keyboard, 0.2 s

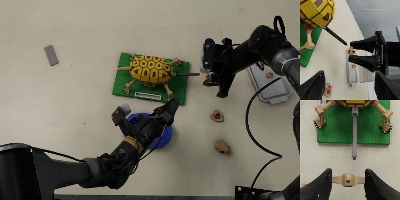R 153 771 338, -42 91 4, 16 3 99, 41. L 36 728 232, 59 28 76, 40 -92 3, 59. Camera 865, -1 94 33, 100 1 0

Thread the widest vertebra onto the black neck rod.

R> a1 x6
